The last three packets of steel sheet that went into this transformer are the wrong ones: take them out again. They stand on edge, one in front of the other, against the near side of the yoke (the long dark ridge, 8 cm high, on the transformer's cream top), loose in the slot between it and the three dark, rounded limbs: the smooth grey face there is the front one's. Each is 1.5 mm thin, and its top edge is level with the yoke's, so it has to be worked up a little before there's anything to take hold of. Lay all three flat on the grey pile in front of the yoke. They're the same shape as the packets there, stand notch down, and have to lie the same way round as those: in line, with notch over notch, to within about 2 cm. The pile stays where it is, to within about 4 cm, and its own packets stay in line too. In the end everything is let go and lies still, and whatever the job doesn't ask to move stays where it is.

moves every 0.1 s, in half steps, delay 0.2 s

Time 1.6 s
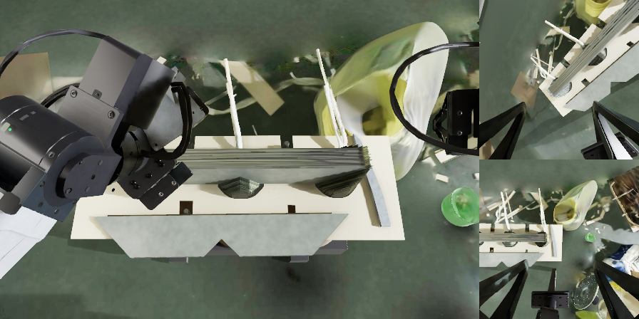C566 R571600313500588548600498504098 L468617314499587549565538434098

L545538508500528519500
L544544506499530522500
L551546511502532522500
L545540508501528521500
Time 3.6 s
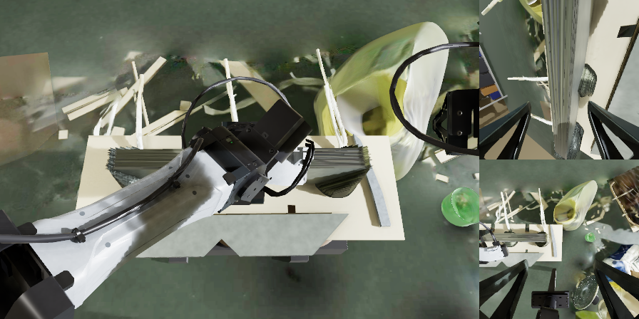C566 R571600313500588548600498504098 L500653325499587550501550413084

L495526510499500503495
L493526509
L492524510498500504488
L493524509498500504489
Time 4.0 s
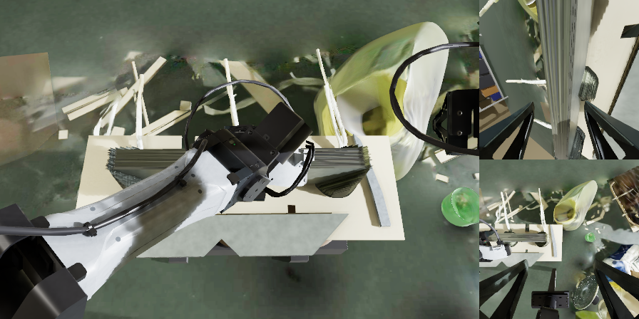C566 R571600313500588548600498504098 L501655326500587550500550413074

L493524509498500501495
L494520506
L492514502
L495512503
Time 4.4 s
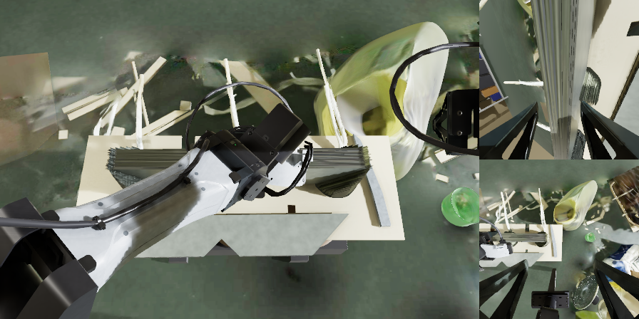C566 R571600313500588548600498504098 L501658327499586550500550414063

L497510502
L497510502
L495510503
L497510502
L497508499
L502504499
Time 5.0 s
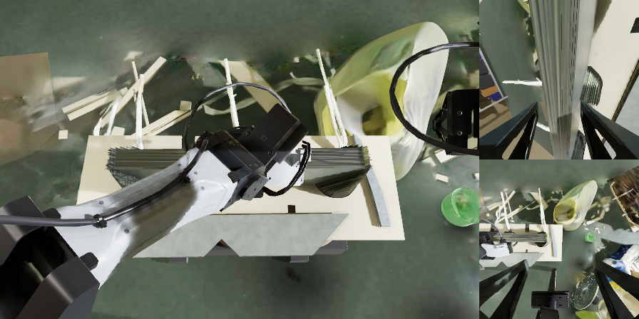C566 R571600313500588548600498504098 L500659328499587550500550413063

hold
hold
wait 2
L501506497500498500488
L499512494500498500488
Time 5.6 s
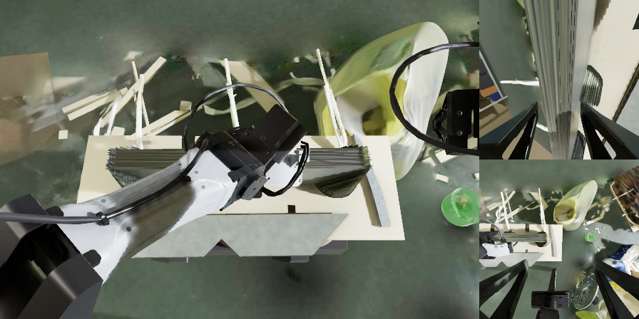C566 R571600313500588548600498504098 L500659327498587550500550413063

L499512494500498500460
L499508494500498500460
L497506495501498502460
L499506494501498502460
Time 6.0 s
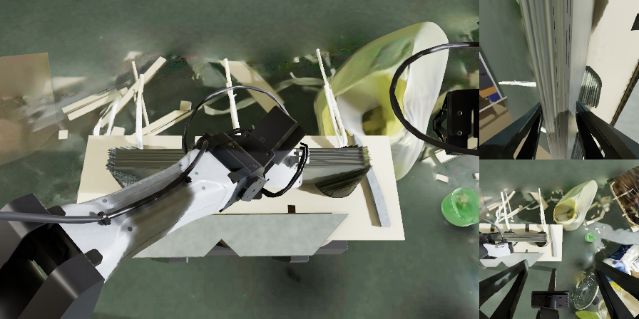C566 R571600313500588548600498504098 L500660327499587549500549413049

L499506494501498502460
L497502495487498501490
L496500498472498500490
L502494499462500499490
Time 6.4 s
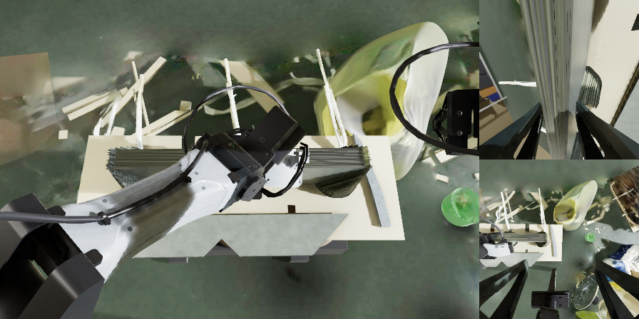C566 R571600313500588548600498504098 L500660327499587549500549413049

L502494499458502500460
L502494499457502498460
L503494501456502496460
L503496501456504496460
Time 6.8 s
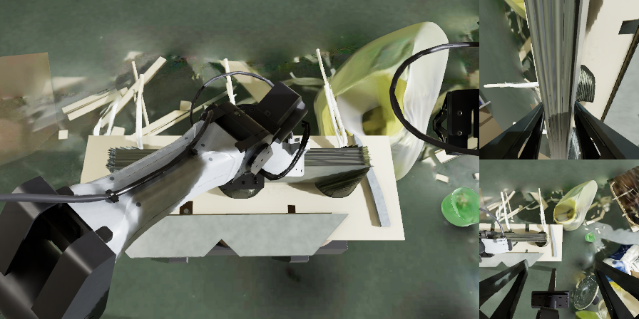C566 R571600313500588548600498504098 L500659327497596529502530404043

L503496501455504495460
L503496501455502495460
L504496502456502494490
L504496502455502492490
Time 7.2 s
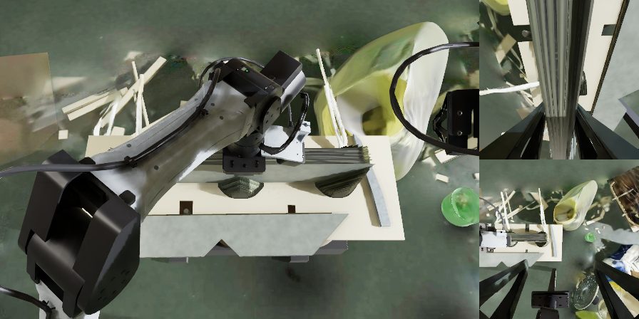C566 R571600313500588548600498504098 L500658327496600509502509400041

L504496502455502492490
L504498502469502491490
L504500502482502490490
L502502503490500492490
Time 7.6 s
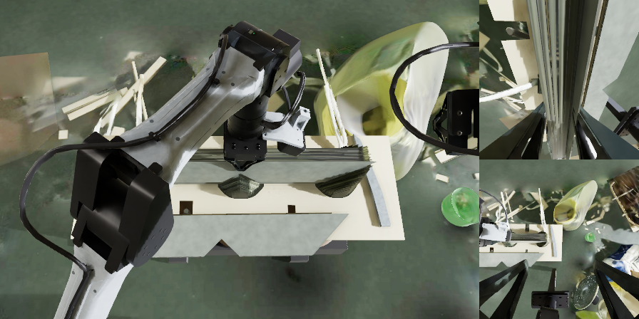C566 R571600313500588548600498504098 L500657327495599486502486401040

L502502503492500491490
L502502503493500492515
L504502502493502492515
L504502502496502493513
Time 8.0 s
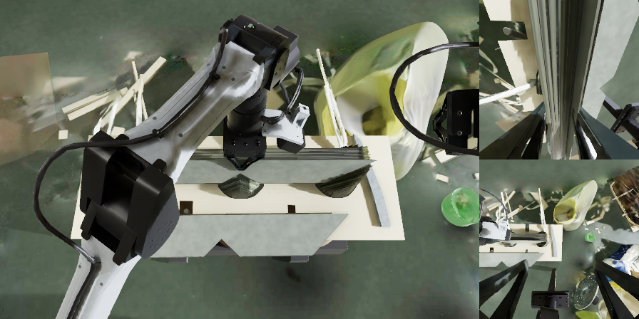C566 R571600313500588548600498504098 L500657327496598483502483402040

L503492498
L507484496
L505486497
L503464498516500500500
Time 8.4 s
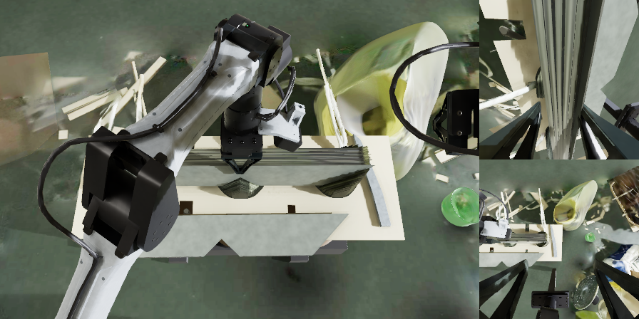C566 R571600313500588548600498504098 L499659328499598478502479402054

L502442499528500500500
L498438497536500502500
L497442495539498502500
L493466485526498505500
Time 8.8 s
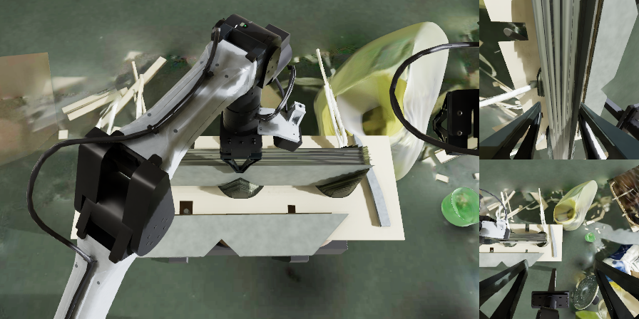C566 R571600313500588548600498504098 L500657328500599484501484401054

L488486479514496508500
L489498486508496509500
L492498486507496508472
L495496487508496505472
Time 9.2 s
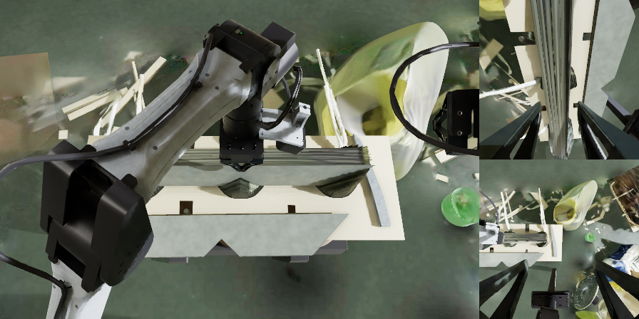C566 R571600313500588548600498504098 L500652326501600495500495400054

L495496484509496504488
L497494483509498504500
L497490488508498502500
L498488492508498502500
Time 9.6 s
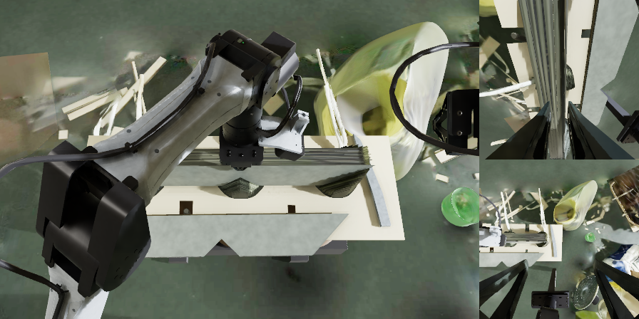C566 R571600313500588548600498504098 L500654324500600495501495400027

L495488496508496502500
L495486496507496503500
L496486498507498503500
L496486498508498502500
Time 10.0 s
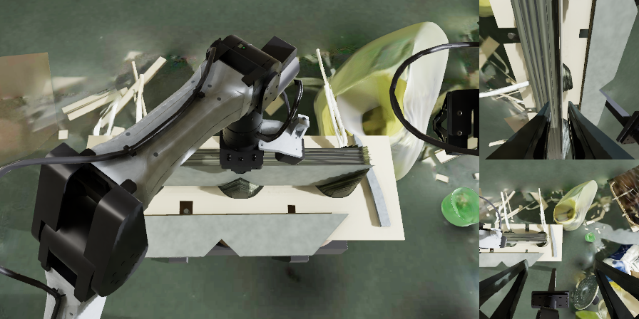C566 R571600313500588548600498504098 L500654323500600495501495400027

L496488498507498503500
L499492498
hold
hold
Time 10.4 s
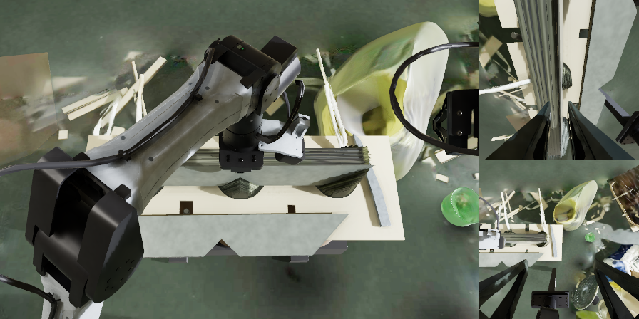C566 R571600313500588548600498504098 L499653323499600498501498400027

hold
hold
L499520498
L501536497
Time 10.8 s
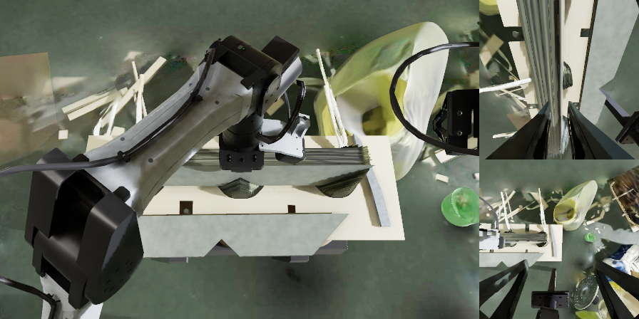C566 R571600313500588548600498504098 L499652323498600499502499400027

L500534496498500501492
L500520496500500500492
L500512496497500499490
L499512494496500500493
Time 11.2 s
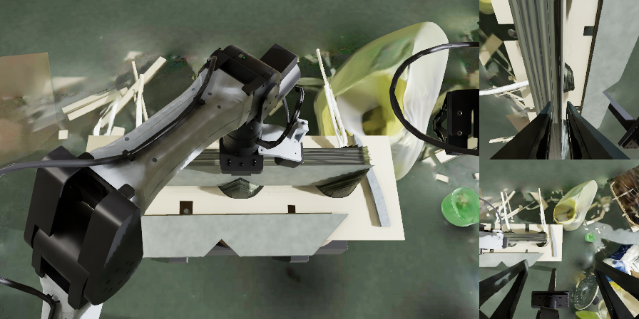C566 R571600313500588548600498504098 L499656323498600500502500400021

L500512493496502500485
L500512493496502500487
L500512500
L499512503
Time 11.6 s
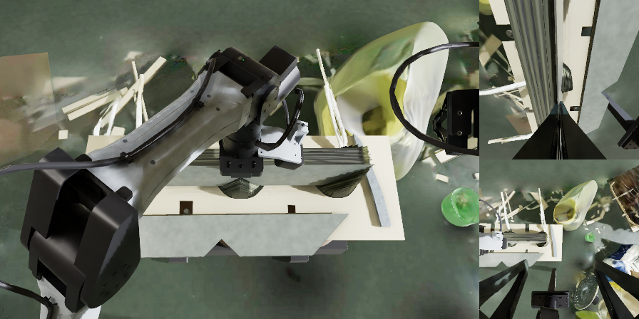C566 R571600313500588548600498504098 L499656322499600499502499400002

L499512503
L500492500
L499472498
L500458493489500502499
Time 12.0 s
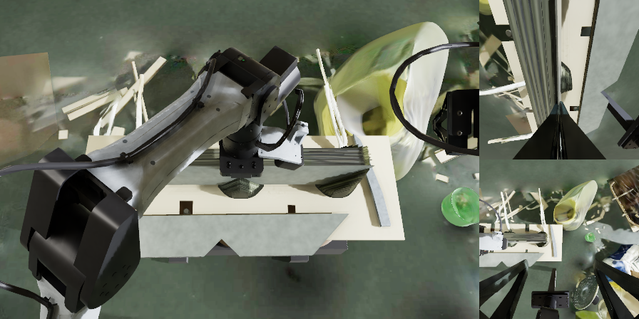C566 R571600313500588548600498504098 L499656322499600499502499400002

L503444493483500499500
L504454479475498494500
L500468458468498489500
L490486436459498490500
